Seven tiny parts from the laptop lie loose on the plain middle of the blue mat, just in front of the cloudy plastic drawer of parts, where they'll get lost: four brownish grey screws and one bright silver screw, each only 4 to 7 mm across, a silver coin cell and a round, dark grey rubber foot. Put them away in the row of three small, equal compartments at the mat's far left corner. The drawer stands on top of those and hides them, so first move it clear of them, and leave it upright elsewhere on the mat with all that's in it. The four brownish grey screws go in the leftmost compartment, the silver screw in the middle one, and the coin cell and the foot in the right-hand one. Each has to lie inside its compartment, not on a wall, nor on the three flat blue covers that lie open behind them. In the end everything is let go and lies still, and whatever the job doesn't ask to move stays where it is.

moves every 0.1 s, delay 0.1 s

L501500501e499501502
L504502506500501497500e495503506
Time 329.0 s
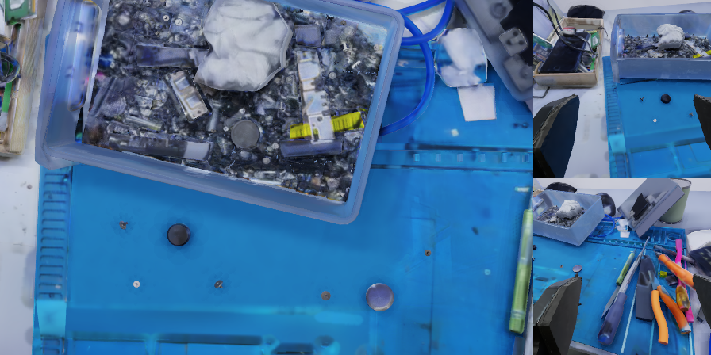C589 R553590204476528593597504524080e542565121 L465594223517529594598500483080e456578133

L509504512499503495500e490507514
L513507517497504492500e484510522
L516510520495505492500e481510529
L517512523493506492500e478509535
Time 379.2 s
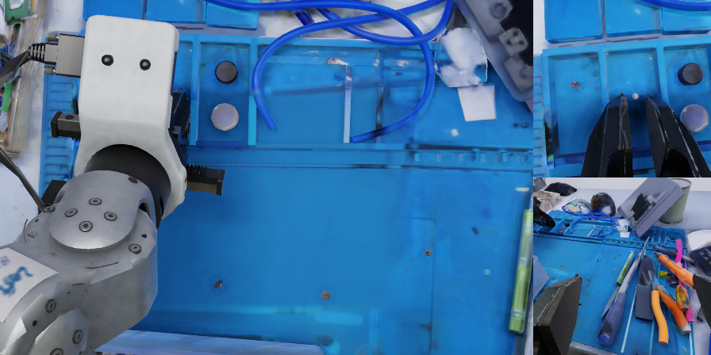C589 R553590204476528593597504524080e542565121 L482622266507581558599500488013e461567202

L499498502
L500498501
hold
hold
hold
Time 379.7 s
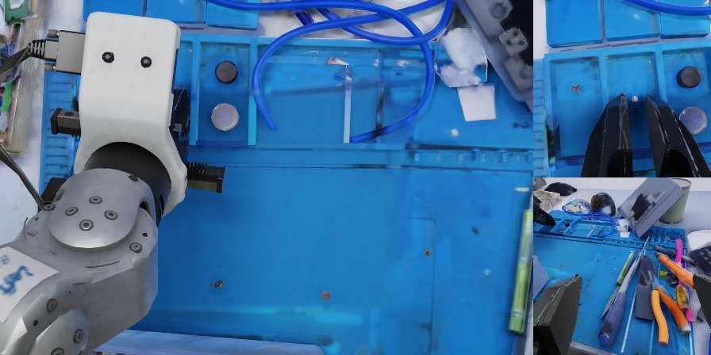C589 R553590204476528593597504524080e542565121 L482621266507581558599500488013e460567202

hold
L500487497
L501474493
L509479479494502499500
L516491465489505499500
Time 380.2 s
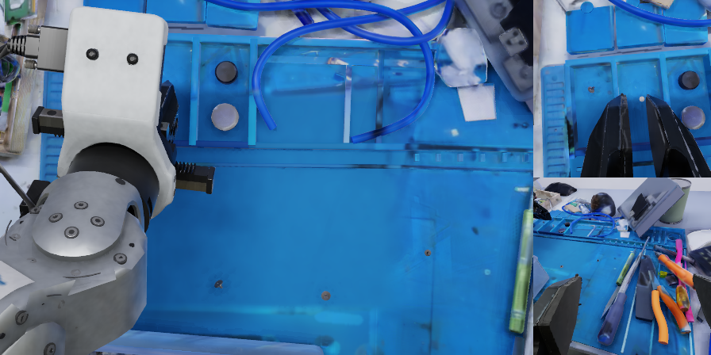C589 R553590204476528593597504524080e542565121 L481616265505581559599503488013e458567201

L516499459486505500500
L516500458486505500505
L516502458486505500505
L517503458486506500500
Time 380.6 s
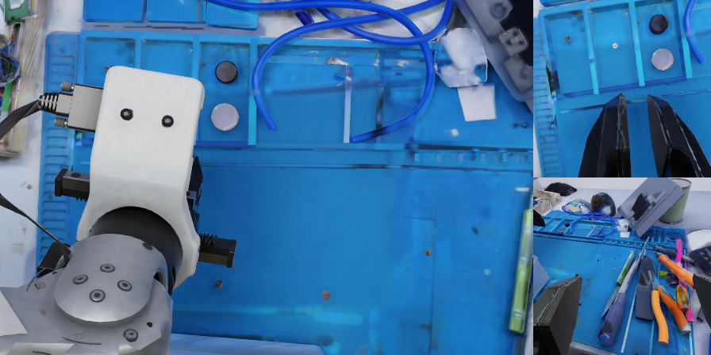C589 R553590204476528593597504524080e542565121 L485615252505589546598503483016e457570199

L512502471490504500500
L510503475491503499500
L509505475490503499500
L510506474490503499500
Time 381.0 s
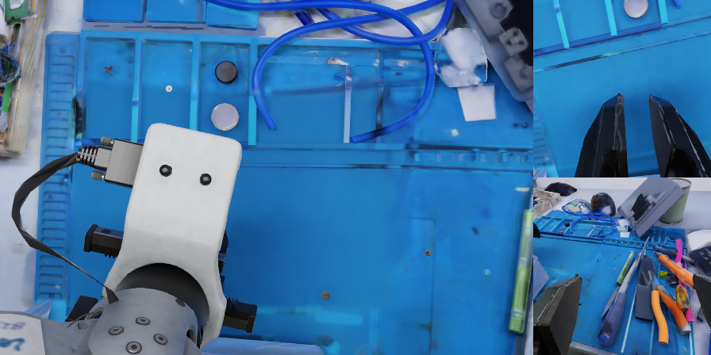C589 R553590204476528593597504524080e542565121 L488615243505593535598503478017e458572197

L509505478491503499500
L507505481493502499500
L506504486494501499500
L504506488495500499500
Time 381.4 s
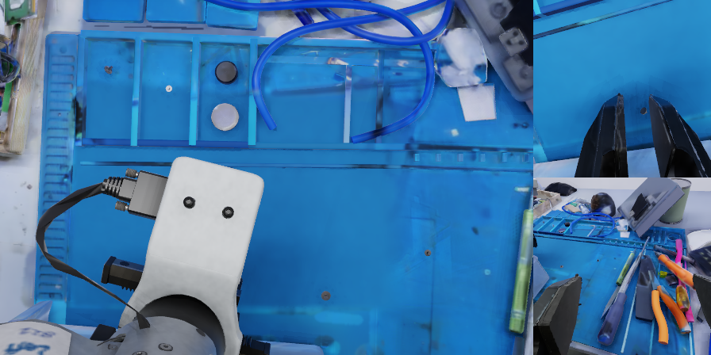C589 R553590204476528593597504524080e542565121 L490616237505596529597502475017e460574196

L504507489495500499500
L503509489494501499500
L503510489494501499500
L504510488493501499500
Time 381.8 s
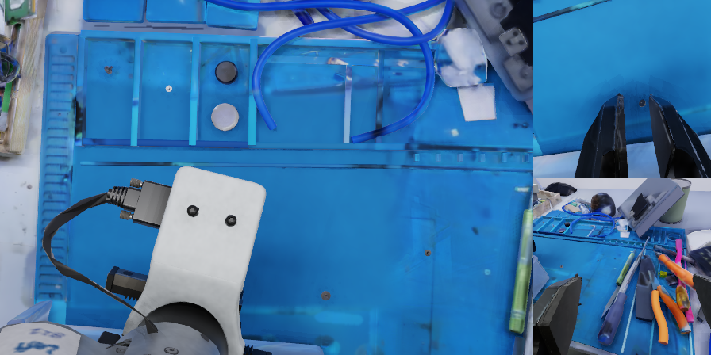C589 R553590204476528593597504524080e542565121 L490618235504597524597502475017e460574195

L504507490495500499500
L504505492496500499500
L504503494
L504503495
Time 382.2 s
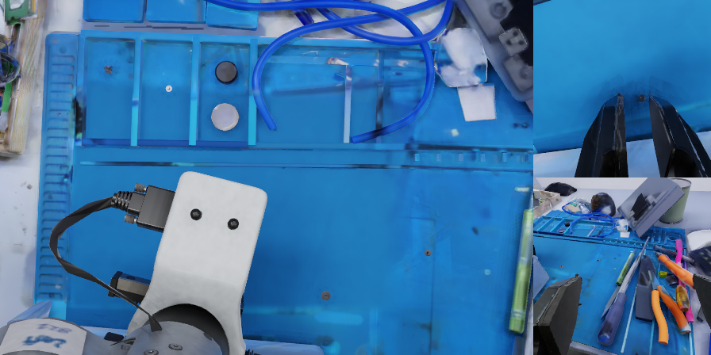C589 R553590204476528593597504524080e542565121 L490619233504598521597502475017e461574195

L504503495
L504503495
L504502496
L502501497
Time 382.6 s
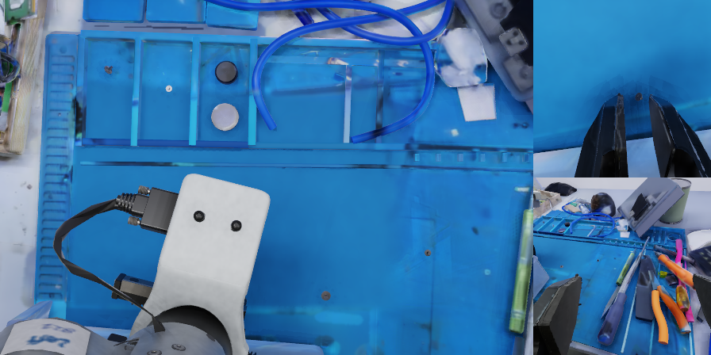C589 R553590204476528593597504524080e542565121 L490620233504598520597501475017e461574195

L501501498
hold
hold
hold
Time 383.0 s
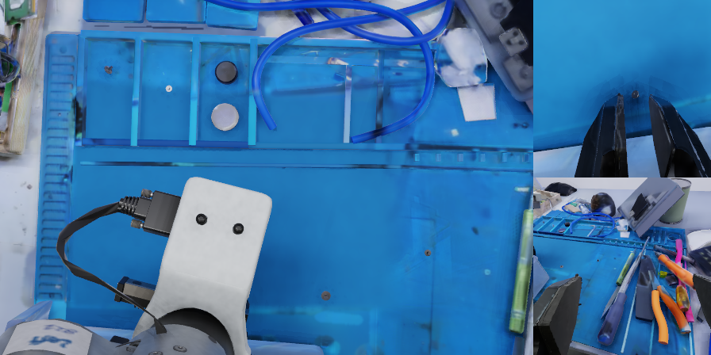C589 R553590204476528593597504524080e542565121 L491620232505598519597500475017e461575195

L500503500
L500506499
L498507500
L497506501
L498504501
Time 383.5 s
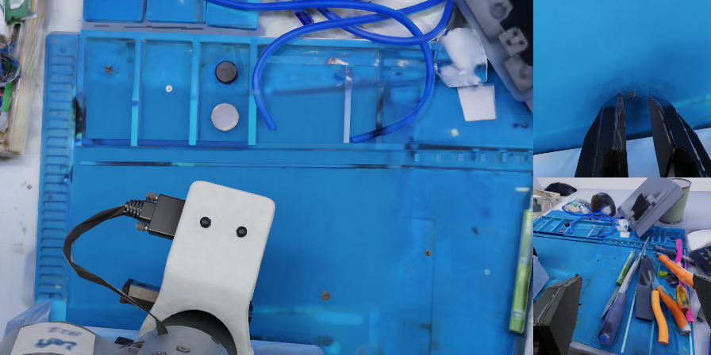C589 R553590204476528593597504524080e542565121 L492622231506598519597499475017e461575195

L498502501
L498501501
L498501501
L498501501
L497501501
L497501501
L498501501
L498501501501500501483
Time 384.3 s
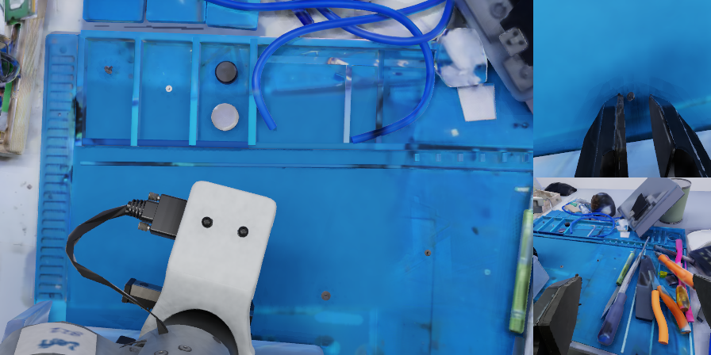C589 R553590204476528593597504524080e542565121 L492622231506598519597499475017e461575195

L498501501501500501483
L496501501501500502494
L497501501
L497501500
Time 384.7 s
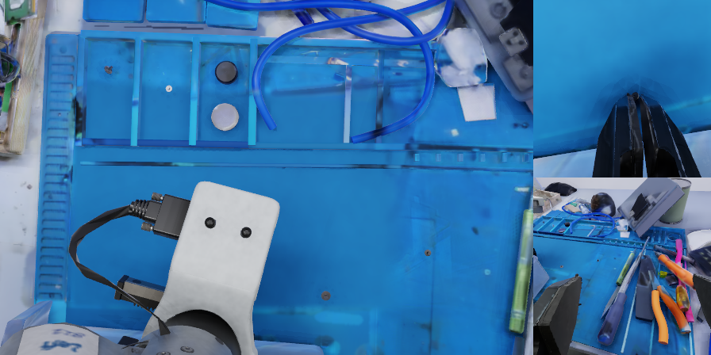C589 R553590204476528593597504524080e542565121 L492622231507598519597498474004e461575195

L497501500
L497501500
L498501500
L498501500
L498501500
L498501500
L498501500
L498501500
L498501500
L498493505504500500496
L498485511508500499496
L493483522511498497496
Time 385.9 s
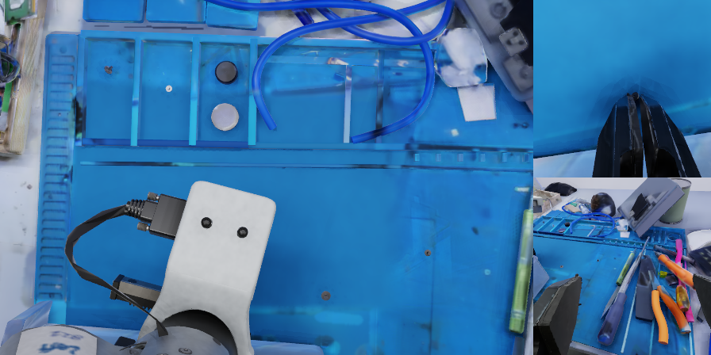C589 R553590204476528593597504524080e542565121 L491622232505598521597501475004e460575195

L489484532513497495496
L488488533512497496496
L488489535512497496496
L487491536512497496496
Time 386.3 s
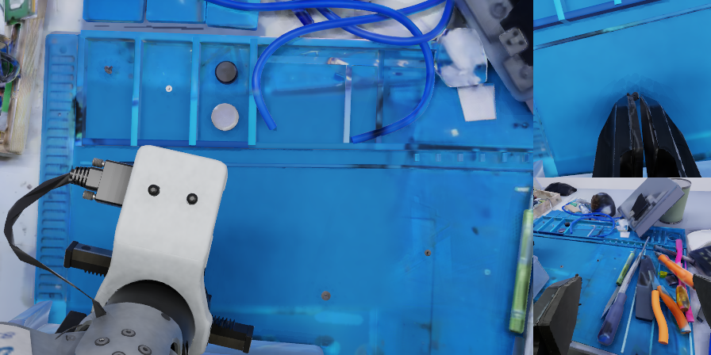C589 R553590204476528593597504524080e542565121 L486619240505594532598502478004e457574195

L483493537512496497496
L482493537513496496496
L483492538513496496496
L484492536512497497496
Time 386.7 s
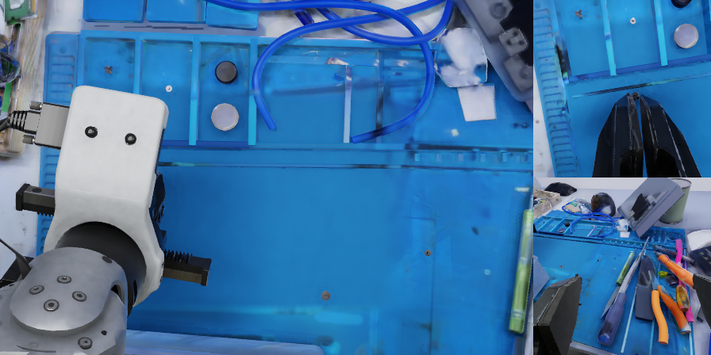C589 R553590204476528593597504524080e542565121 L479617253506588546599501483004e453570197

L490492527509498497496
L491497522507498498496
L493499520506498498496
L493500520506498498496
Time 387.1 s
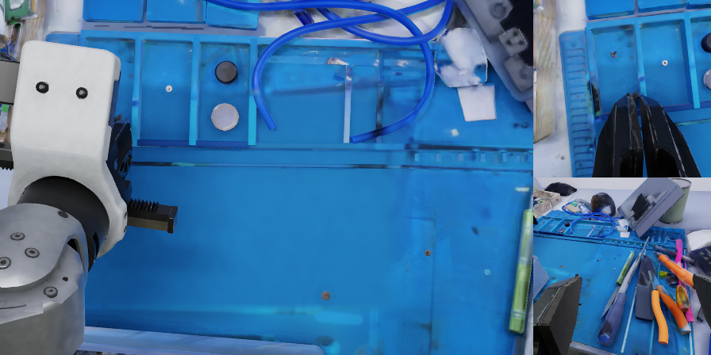C589 R553590204476528593597504524080e542565121 L474618261506584554599501487004e451568199

L497499517505499498496
L498498515505500498496
L500499511504500498496
L502501509503500499496
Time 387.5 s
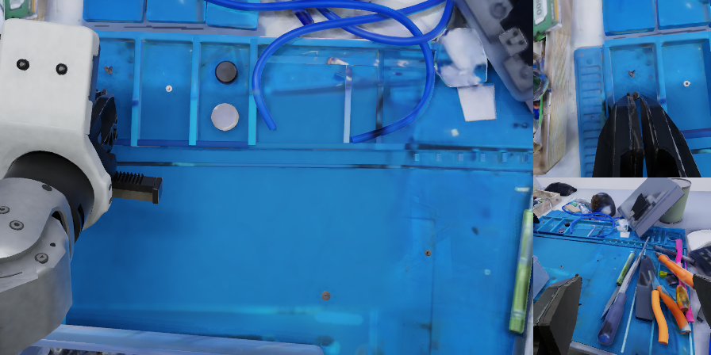C589 R553590204476528593597504524080e542565121 L471620265506582557599501488004e453567200

L503501508
L503502507
L502499507
L503497505502501499514
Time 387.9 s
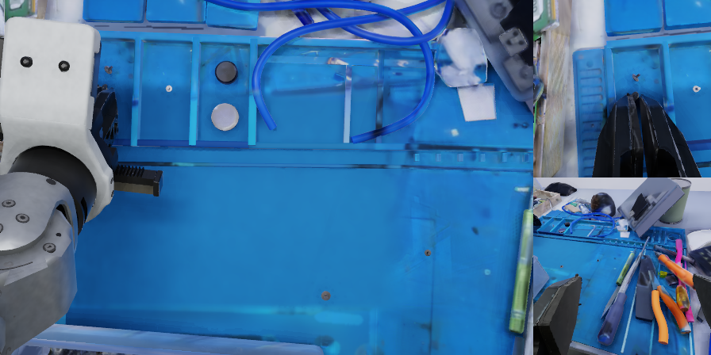C589 R553590204476528593597504524080e542565121 L471622266506581558599501489004e454567200

L503497503501501499509
L504497502500501499506
L502497502
L502497502
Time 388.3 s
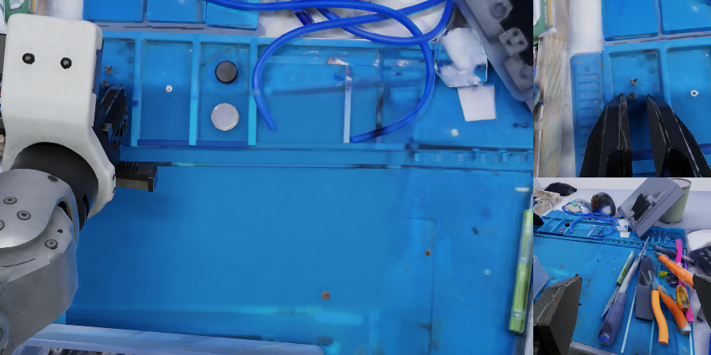C589 R553590204476528593597504524080e542565121 L472622266506581559599501488013e454567201

L502497502
L502497502
L502498502
L502498502
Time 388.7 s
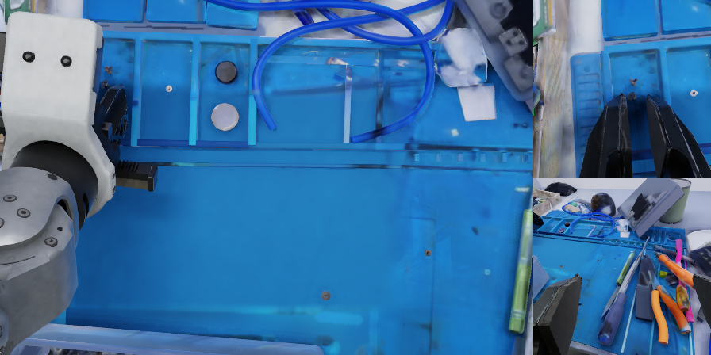C589 R553590204476528593597504524080e542565121 L472622266506581558599501488013e455566201

L501498502
hold
hold
hold
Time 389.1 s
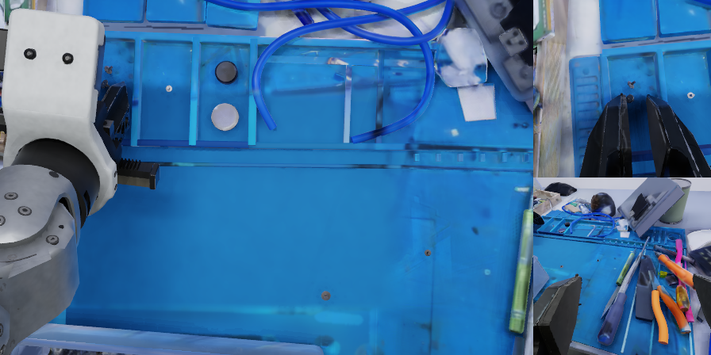C589 R553590204476528593597504524080e542565121 L472621267507581559599500488013e454566201

hold
L502487497
L503473493
L517476483495502499500
L528490474489503499500
L534499469486503500500
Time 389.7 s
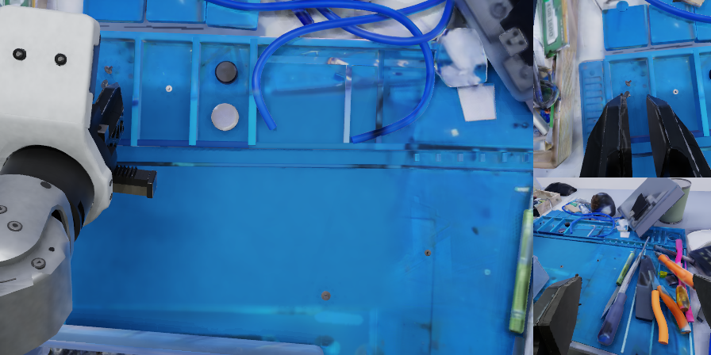C589 R553590204476528593597504524080e542565121 L472615266505581559599503488013e452566200

L523500478490502500500
L522499479491502500500
L525500477490503501500
L534501471488504500500
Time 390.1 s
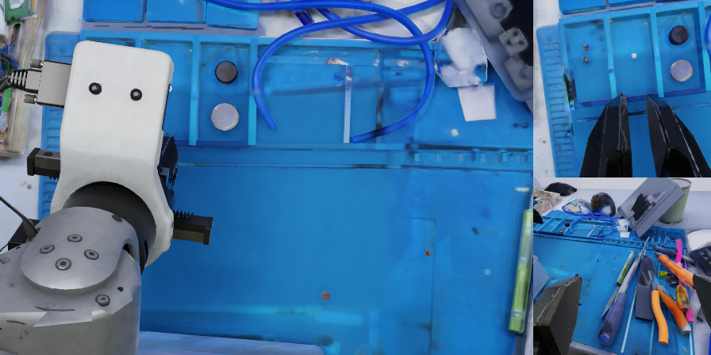C589 R553590204476528593597504524080e542565121 L483615256505589546599503485013e457567201

L522501479491503500500
L520502479491502501505
L525502475490502501505
L533502470487503501500
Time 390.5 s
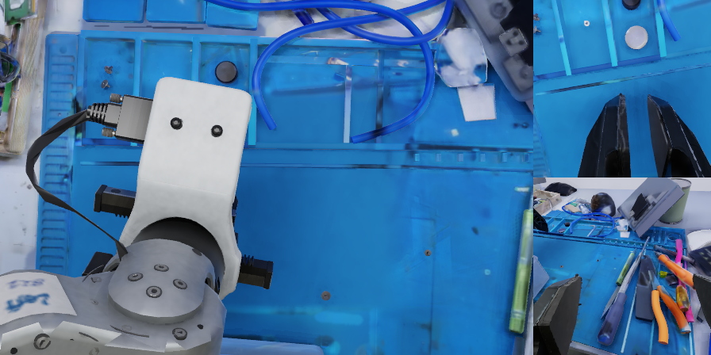C589 R553590204476528593597504524080e542565121 L491615248504593536598503481016e463568201

L523501478490503500500
L521502479490503500500
L522503478491503501500
L526502476490503500500
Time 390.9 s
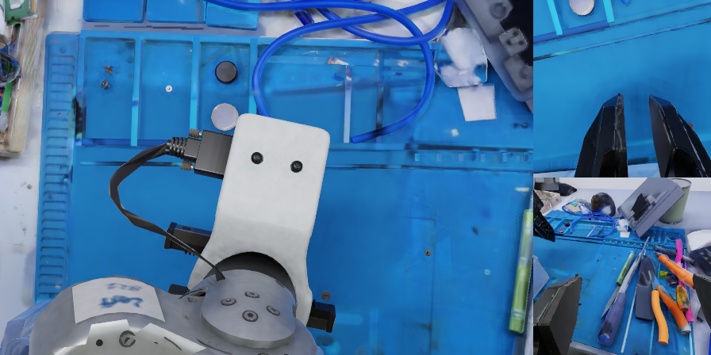C589 R553590204476528593597504524080e542565121 L500616241503597526598502478017e470569201

L519502480491502501500
L516501484493501500500
L511505486495501500500
L508507489497501499500
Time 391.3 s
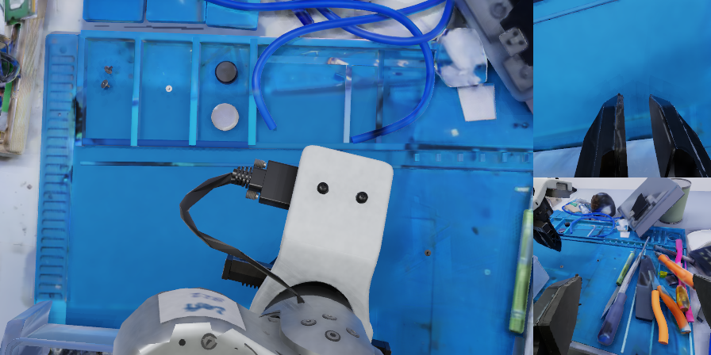C589 R553590204476528593597504524080e542565121 L506616235502598517597502476017e475568200

L506508490497501499500
L506509490497502500500
L505509490
L504509490
